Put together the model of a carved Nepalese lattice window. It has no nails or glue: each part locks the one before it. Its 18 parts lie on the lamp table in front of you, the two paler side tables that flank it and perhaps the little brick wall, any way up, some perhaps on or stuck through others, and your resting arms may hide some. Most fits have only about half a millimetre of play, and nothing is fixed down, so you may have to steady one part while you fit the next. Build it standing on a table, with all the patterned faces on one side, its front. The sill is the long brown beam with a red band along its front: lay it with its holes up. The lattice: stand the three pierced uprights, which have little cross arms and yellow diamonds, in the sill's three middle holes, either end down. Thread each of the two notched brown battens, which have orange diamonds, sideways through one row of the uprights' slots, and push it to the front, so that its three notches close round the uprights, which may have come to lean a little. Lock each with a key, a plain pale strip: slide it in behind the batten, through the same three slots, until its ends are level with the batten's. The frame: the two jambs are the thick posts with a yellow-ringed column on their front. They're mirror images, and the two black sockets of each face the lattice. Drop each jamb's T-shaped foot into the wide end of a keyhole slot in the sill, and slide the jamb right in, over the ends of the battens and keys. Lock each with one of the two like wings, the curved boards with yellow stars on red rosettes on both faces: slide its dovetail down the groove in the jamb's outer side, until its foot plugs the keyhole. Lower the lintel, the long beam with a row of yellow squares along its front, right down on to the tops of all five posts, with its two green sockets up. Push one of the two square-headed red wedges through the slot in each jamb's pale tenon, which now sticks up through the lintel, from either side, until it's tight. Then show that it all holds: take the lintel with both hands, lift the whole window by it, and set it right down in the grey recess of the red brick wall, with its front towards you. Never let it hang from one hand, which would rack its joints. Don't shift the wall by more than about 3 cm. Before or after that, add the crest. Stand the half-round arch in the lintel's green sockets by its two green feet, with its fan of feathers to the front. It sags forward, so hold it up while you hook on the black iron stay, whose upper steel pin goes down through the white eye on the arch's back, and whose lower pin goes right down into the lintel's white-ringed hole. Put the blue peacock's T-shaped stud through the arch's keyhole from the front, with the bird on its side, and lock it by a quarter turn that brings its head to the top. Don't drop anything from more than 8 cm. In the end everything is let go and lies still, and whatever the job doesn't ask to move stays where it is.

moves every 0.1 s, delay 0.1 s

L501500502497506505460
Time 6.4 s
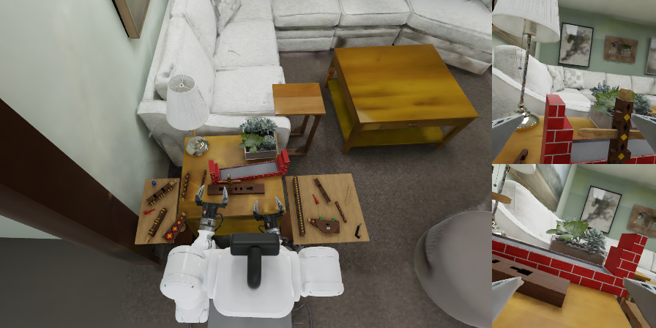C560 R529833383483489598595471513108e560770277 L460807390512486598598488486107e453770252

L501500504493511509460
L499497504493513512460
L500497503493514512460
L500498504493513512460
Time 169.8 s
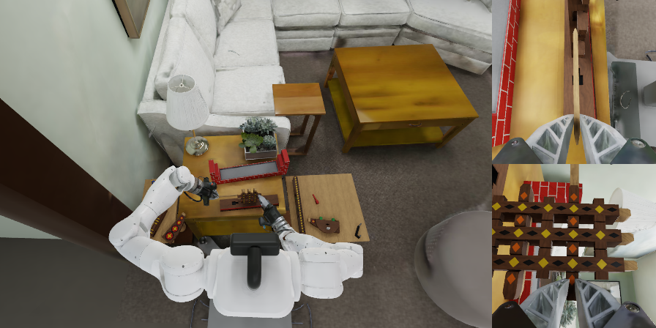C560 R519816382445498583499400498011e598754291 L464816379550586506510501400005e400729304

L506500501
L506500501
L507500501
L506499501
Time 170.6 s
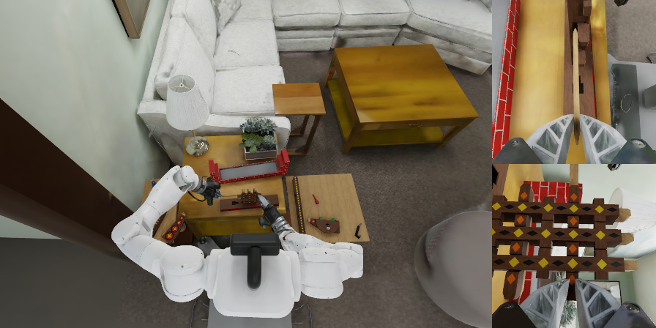C560 R519816382445498583499400498011e598754291 L469816379550586506510501400005e402730305

L507500501
L506500501
L506499501
L507500501
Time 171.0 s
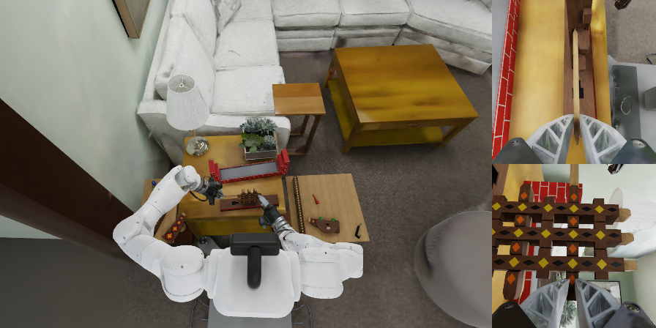C560 R519816382445498583499400498011e598754291 L471816380550586506510501400005e402731306

L507500501
L507500501
L507499501
L508499501
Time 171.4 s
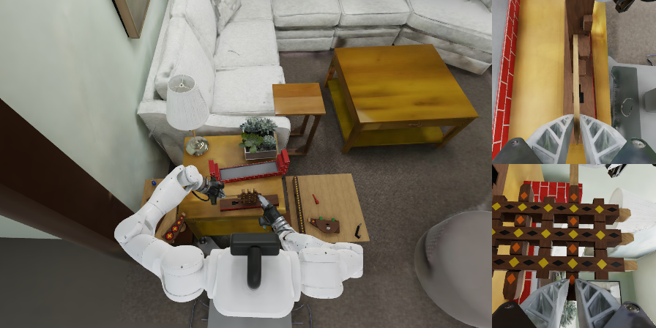C560 R519816382445498583499400498011e598754291 L473816380550586506510501400005e403731307

L507500501
L508500501
L506499501
L507499501
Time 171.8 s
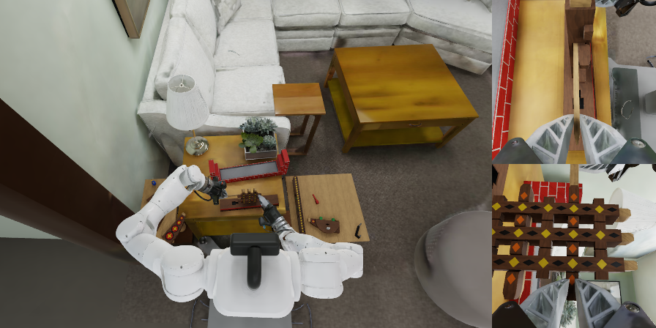C560 R519816382445498583499400498011e598754291 L476816380550586506510501400005e404732308

L507499501
L507499501
L507499501
L508499501
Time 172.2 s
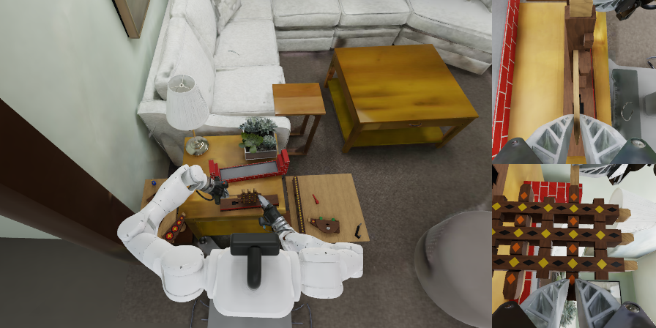C560 R519816382445498583499400498011e598754291 L478816380550587506510501400005e405732308

L507499501
L507499501
L508500501
L508501501
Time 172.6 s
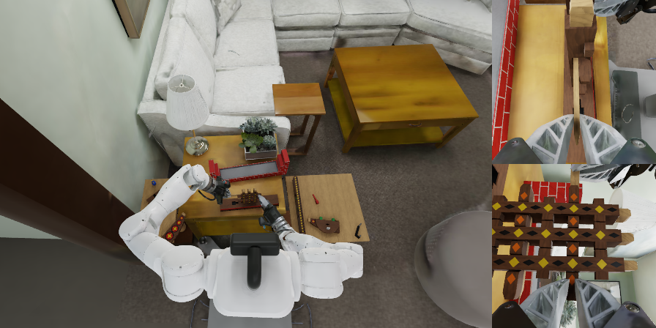C560 R519816382445498583499400498011e598754291 L481815381550586506510501400005e406733309

L508500501
L508499501
L507498501
L507499502
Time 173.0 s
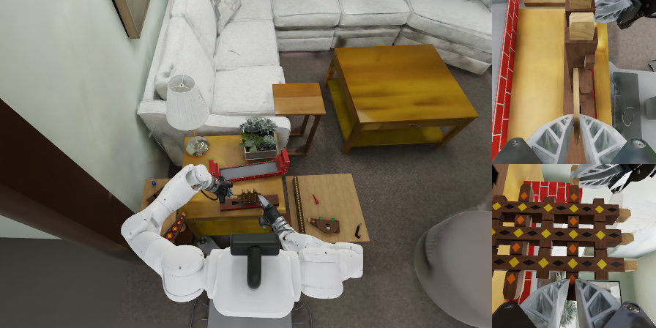C560 R519816382445498583499400498011e598754291 L483815381550586506510501400005e407734310

L509500502
L508500501500500500508
L505500501
L504500501
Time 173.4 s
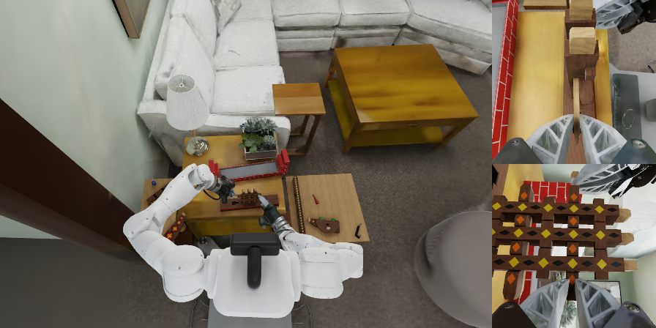C560 R519816382445498583499400498011e598754291 L486815381550586506510501400005e408734311

L503500501
hold
hold
hold
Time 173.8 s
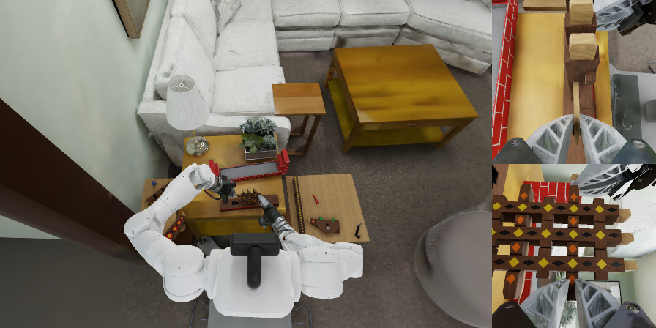C560 R519816382445498583499400498011e598754291 L487815381550587506510501400005e409735312

L500500501500500500514
L500500501500500500508
hold
hold
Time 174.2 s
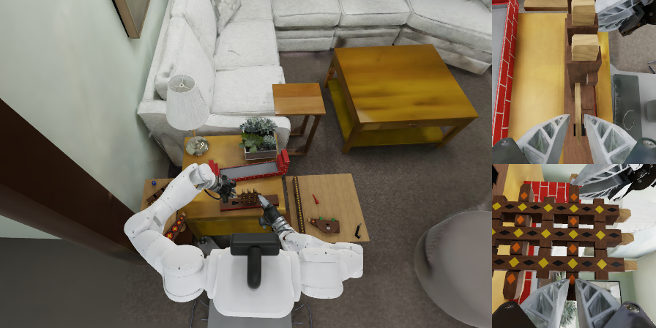C560 R519816382445498583499400498011e598754291 L487815381550587506510501400014e409735312

hold
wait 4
L493500499
L487501498
L482502498
